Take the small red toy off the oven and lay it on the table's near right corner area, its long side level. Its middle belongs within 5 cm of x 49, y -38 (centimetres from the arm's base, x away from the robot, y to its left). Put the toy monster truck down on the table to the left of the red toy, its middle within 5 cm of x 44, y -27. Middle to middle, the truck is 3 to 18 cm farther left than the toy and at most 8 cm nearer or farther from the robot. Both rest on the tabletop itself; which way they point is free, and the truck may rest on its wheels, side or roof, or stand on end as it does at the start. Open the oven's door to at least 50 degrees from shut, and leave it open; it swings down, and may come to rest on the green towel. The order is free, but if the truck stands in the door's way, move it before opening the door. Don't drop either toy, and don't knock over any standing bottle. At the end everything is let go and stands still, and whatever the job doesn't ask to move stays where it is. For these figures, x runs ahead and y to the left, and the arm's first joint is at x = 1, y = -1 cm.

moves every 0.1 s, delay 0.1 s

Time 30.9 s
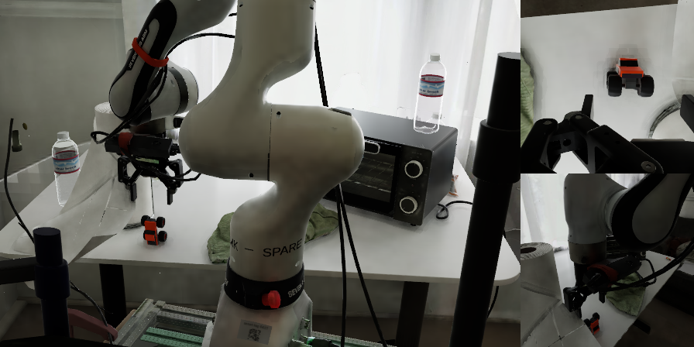C523 R434646555499600500402499518080e491502490

R506495496505477501484
R507494495506474502495
R508494494507472502500
R509493492507471502500
R508493491507471502500
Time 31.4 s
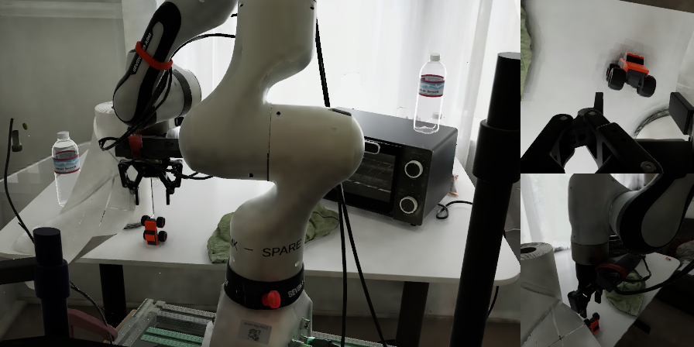C523 R434646556498600504400498492064e492501489

R507492491507471502500
R507492491507471502500
R507493491507470502500
R507493491507470502500
R507494491508470503500
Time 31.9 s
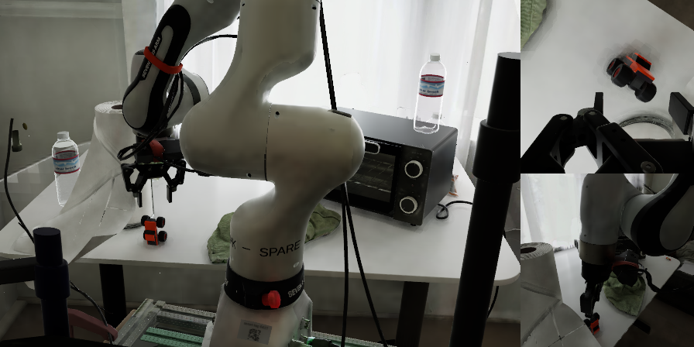C523 R435645555494599509409498458064e494500488

R506494491508471503500
R506494491508471502500
R506494491507471502500
R505494492507471502500
R504495492507471502500
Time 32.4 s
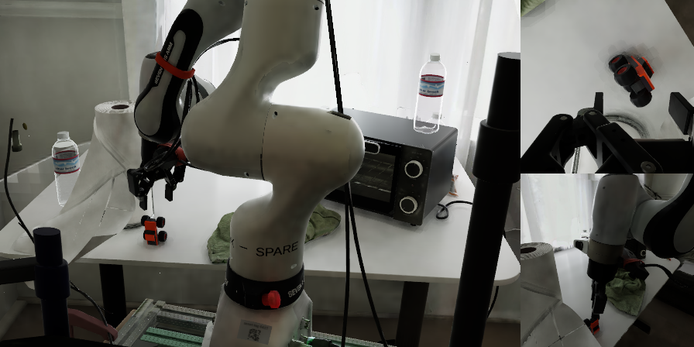C523 R436645554487598513430500429064e497500487

R504496493508471503500
R502497492507470503500
R501498492507470503500
R499499492506470503500
R498501493506471504500
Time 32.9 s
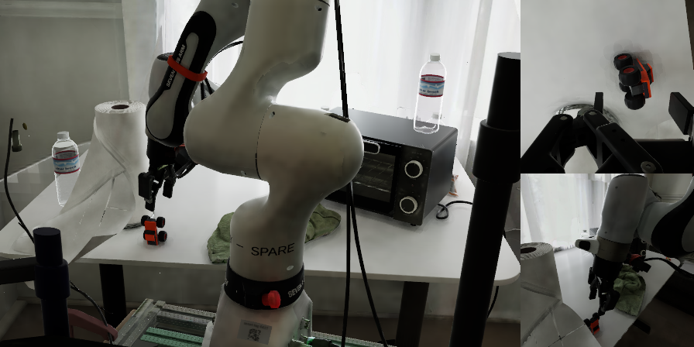C523 R437645553482597515459507409064e502500487

R497501493504479504500
R497500494503487504500
R496499494502493504500
R496498494502495503500
R496497494501496503500
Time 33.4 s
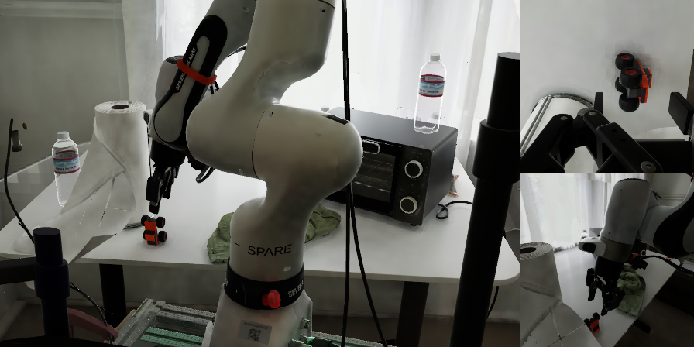C523 R437645553478596515477509403064e505501489

R497497494501497503500
R497497495501498503500
R498498495501498503500
R499498495501498503500
R499498495501498503500
R499498495501498503500
R498498495501498503500
R498498494501498503500
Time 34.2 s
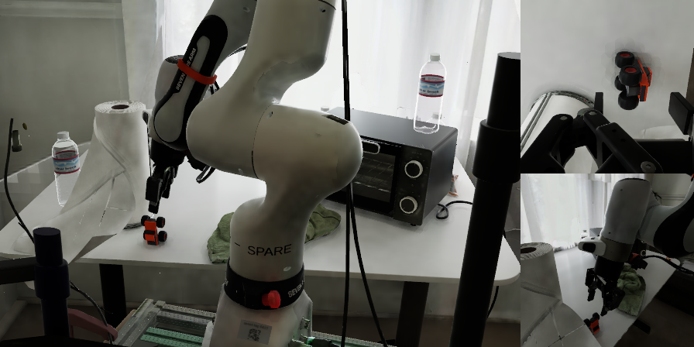C523 R437645553477596515478510403064e506501489

R499498495
R499498495
R499498496
R499498496
R499498496
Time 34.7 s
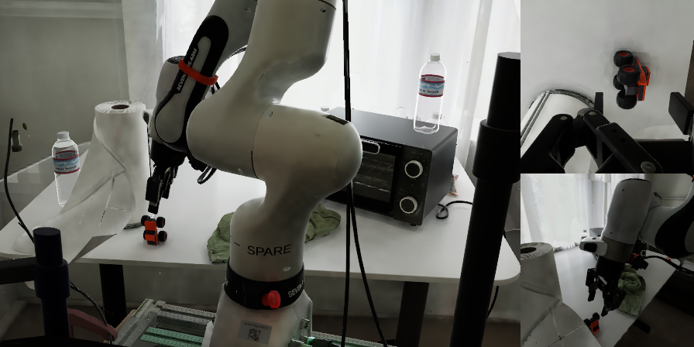C523 R437645552476596515479510403064e506501489

R499498496
R499498497
R499498497
R499498497
R499499497
R499499497
R499499498
R499499498
R499499498
R499499498
R500499498
R500499498
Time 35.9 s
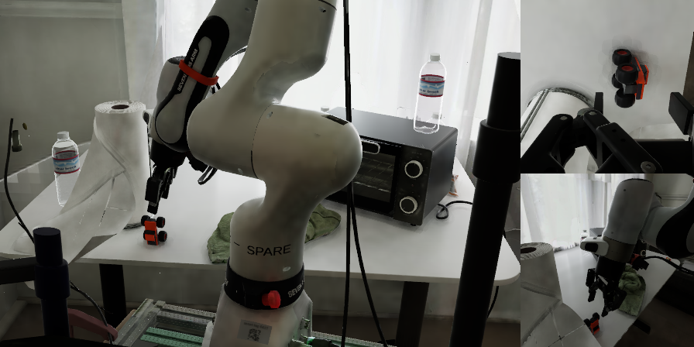C523 R436645552475596515479510403064e506501489

hold
hold
hold
R497511502
R494523504
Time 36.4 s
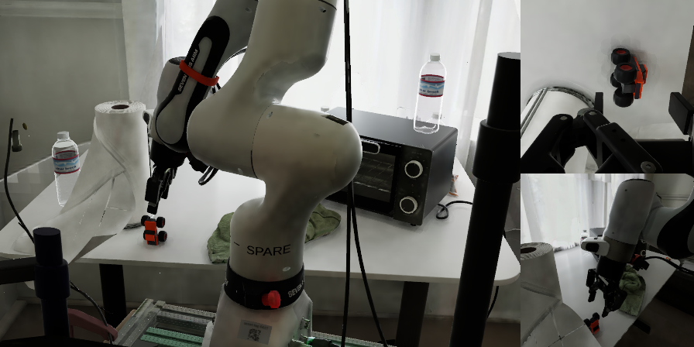C523 R436645551475596515480510403064e506502489

R491532506
R487537508
R486534510
R488531512
R490524512
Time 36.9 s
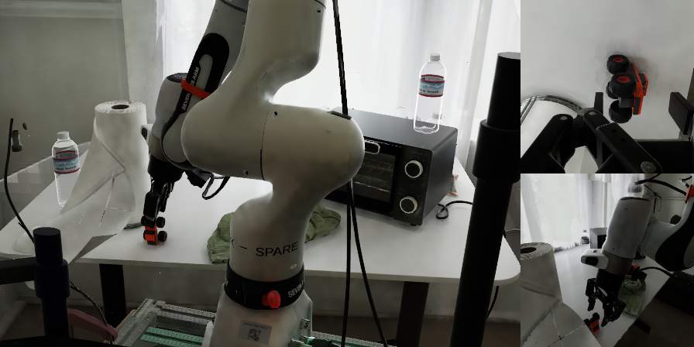C523 R434654551474596515481510402064e501506496

R493519512
R495513510500502499460
R497508509501502499460
R497505508501501499460
R498504508501501499460
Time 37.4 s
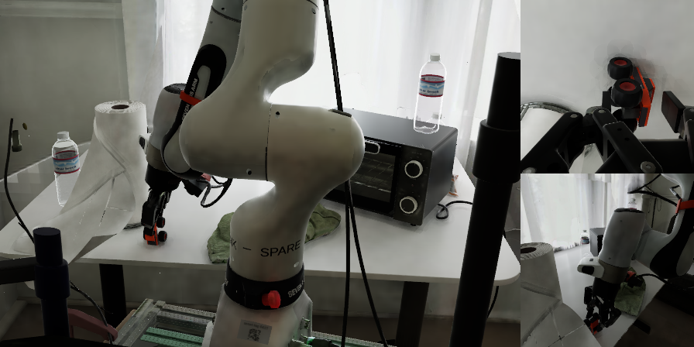C523 R433659552474596514481509402047e497510500

R498503507501501499460
R498503507501502499463
R498503507500502499463
R498503507500502499464
R499504507
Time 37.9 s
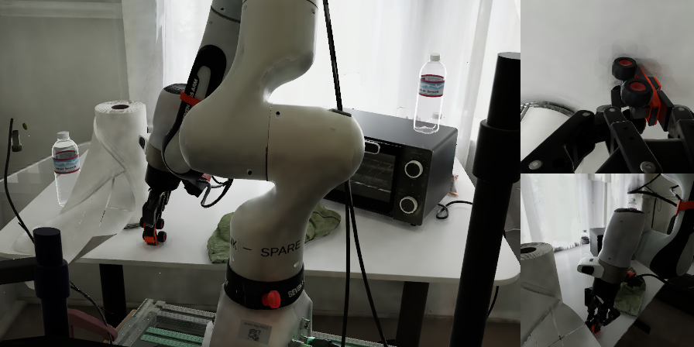C523 R433659552474595514481509402036e498510500

R499504507
R499504507
R499504507
R502497505
R505490504
R511478501
R517467498
R518471496
R518479493501499497490
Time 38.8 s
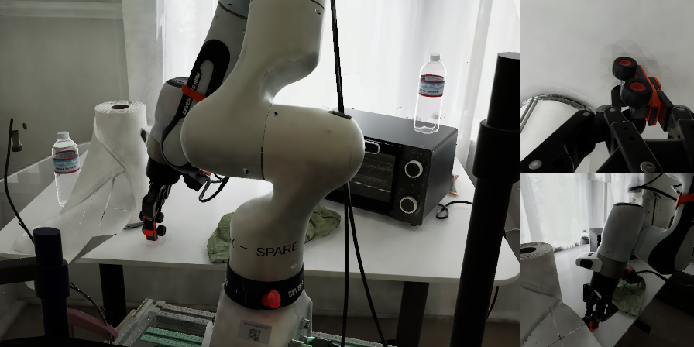C523 R433654554472595515478509403036e502509499

R514489490500499496490
R509494489500499496490
R507495490500499496490
R507495492500499496490
R507495493500499496490
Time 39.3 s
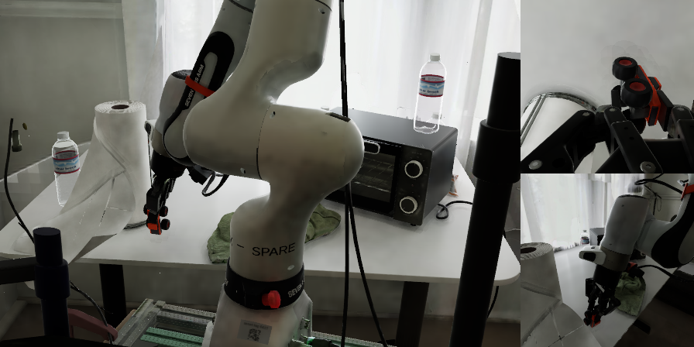C523 R435652554472595515478509403036e505506496

R507495494500499497490
R507495494500499497490
R508495494500499497490
R508495494500499496490
R508496494500499496490
R508496494500500496490
R508495494500500497490
R508495494500500497490
R508495494500500497490
R521488494500502495490
R534481495500505493490
R541477495500506492490
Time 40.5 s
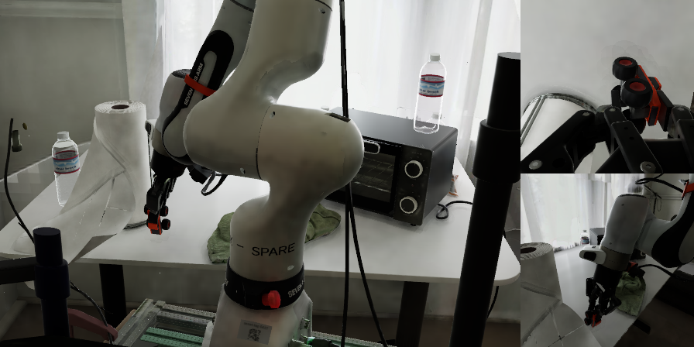C523 R436651553473595515477509403036e505505494

R548476495501508490490
R551477493500508490490
R553477492500509489490
R541483492500506491490
R543485493500507491490
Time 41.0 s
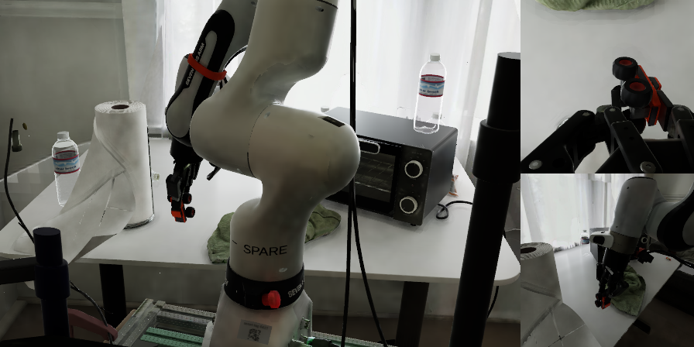C523 R450643554481597517468510406036e507498483

R545487492500508490490
R551487493500509490490
R541490494500507491490
R543491494500507490490
R545493494500508489490
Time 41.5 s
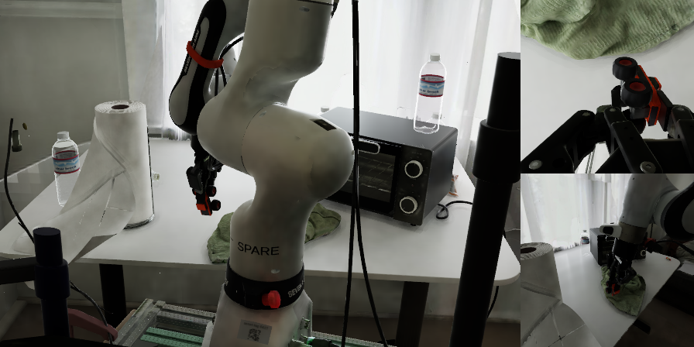C523 R464639554490598518458512410036e504493473

R551493495500510489490
R541494495500508491490
R542495495500509491490
R545497494499509491490
R552497494499511490490
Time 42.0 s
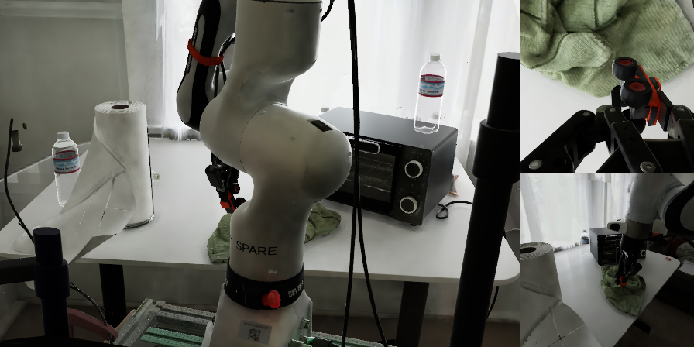C523 R478638553501598518451516414036e499491467

R542498495500509492490
R543498495500508494490
R544498493500507496490
R551498492500507496490
R540498493501505497490
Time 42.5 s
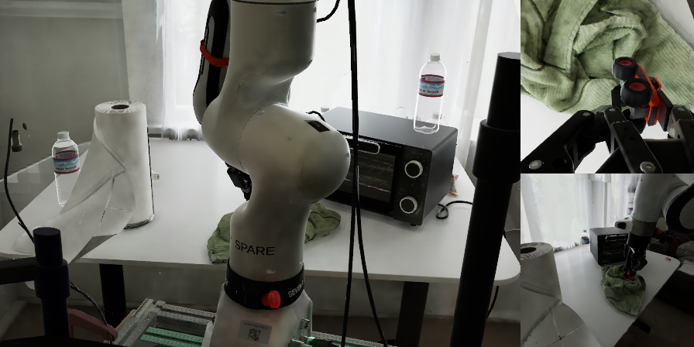C523 R493638552508598516443518420036e498490465

R540498493501504498490
R540498493502503500490
R547498492502503501490
R537498494502502500490
R538499493502502500490
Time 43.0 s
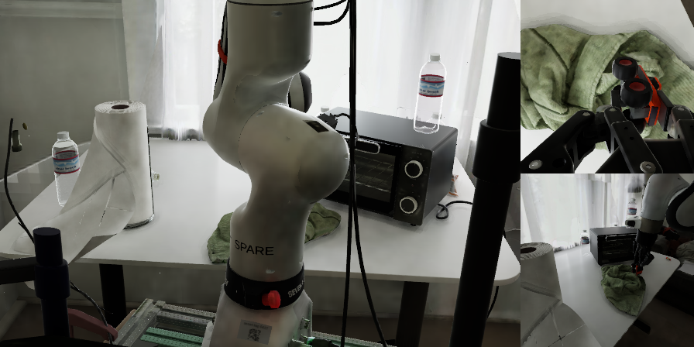C523 R508638549509598516438518424036e499490463

R538499492502503500490
R545499491502503501490
R535499493502502501490
R537500492502502501490
R538501492502503501490
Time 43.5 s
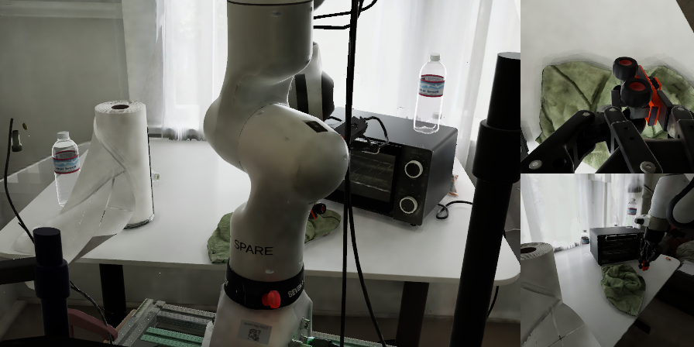C523 R522638547509598516435518426036e502490463

R544502490502503501490
R533502493501502501490
R534505493501502502490
R535506493502503503490
R542507494502504503490
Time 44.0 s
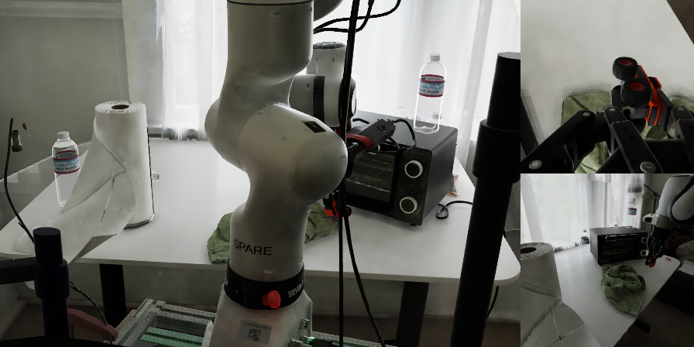C523 R536638543509598516432518429036e504490462

R533507496502503503490
R535509497502503503490
R537510498503503504490
R544511497503504505490
R535509499503503504490
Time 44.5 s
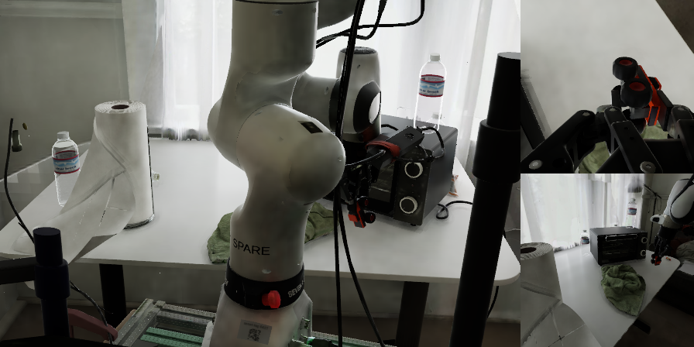C523 R549639540508598517427517433036e510491463

R536511499504503505490
R537513499504504506490
R543514498505505507490
R533512501504503505490
R534514500504503506490
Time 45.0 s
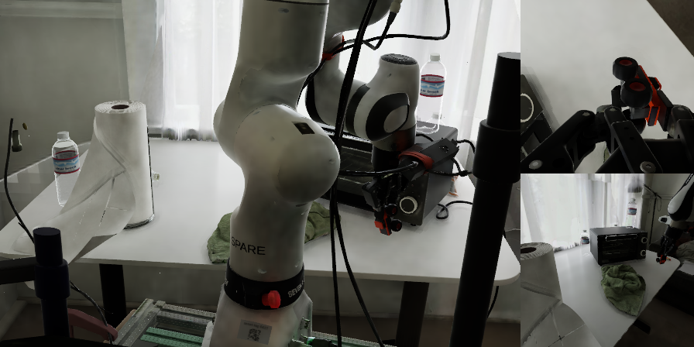C523 R564642536504598520423515439036e518493464

R534515500504504506490
R540516499505505507490
R531513500504503506490
R532516500504503507490
R531518501504503507490
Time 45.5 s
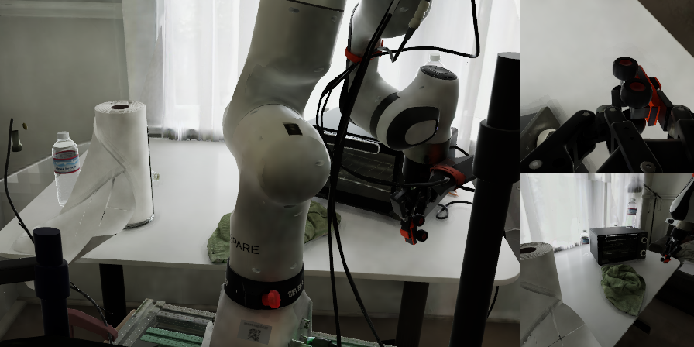C523 R577646533500597524418514444036e529496464

R532518501504503507490
R528517501504502506490
R522519502503502505490
R516520504502501504490
R511520504502500504490
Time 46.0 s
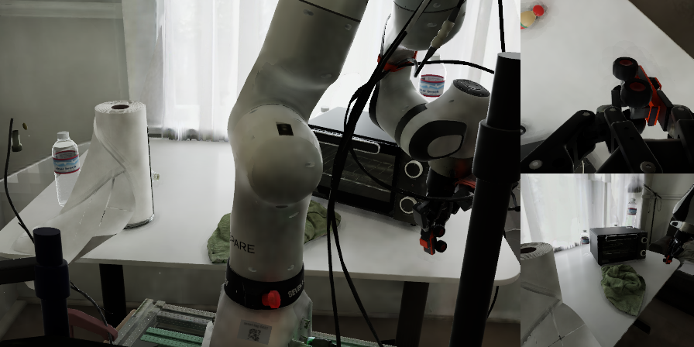C523 R587651531497596527415512448036e539501462

R510518504502500503490
R510516503
R509513502
R508513501
R507513501
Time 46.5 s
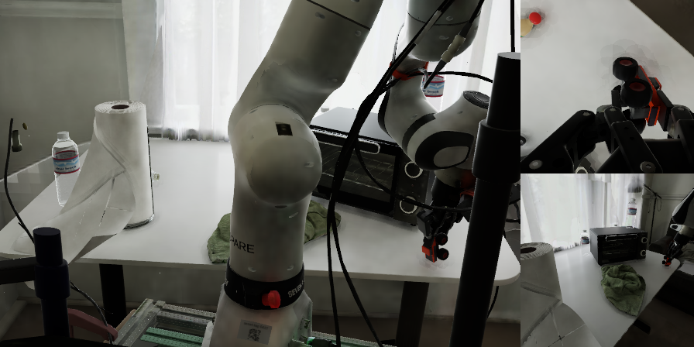C523 R589655531494596528414510449036e545505462

R506514501
R506513501
R506511502
R506508502
R506506502
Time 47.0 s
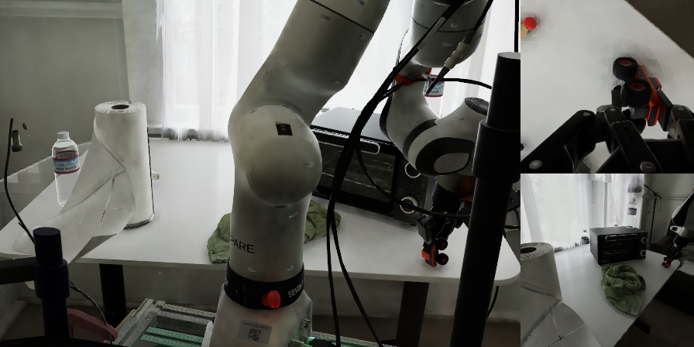C523 R589658531493596529414509450036e547506462

R506505502
R506505501
R505505501
R505505501
R505505501
R505505501
R505505501
R504505501
R503504502
R502503502
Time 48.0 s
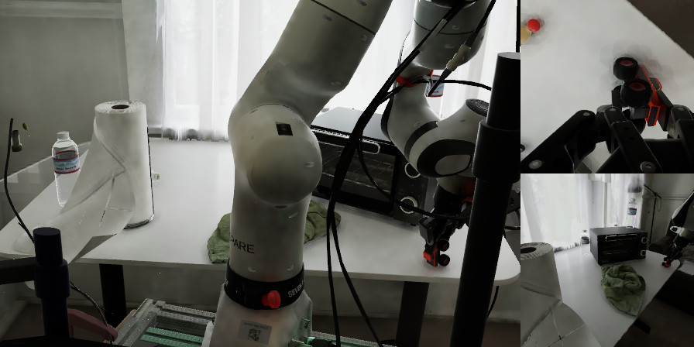C523 R590659531494596529415510449035e548507462

R502503502
R502503502
R502503502
R502503502
R502503502
R502503502
R502503502
R502503502
R502503502500500500525
R502503502500500500525
R502503502500500500525
R501503501500500500518
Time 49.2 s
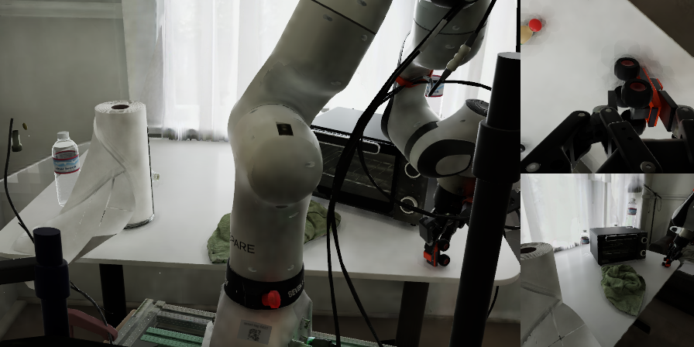C523 R590659532494596529415510449046e548507463

R500502500500500500509
hold
hold
hold
R499498499
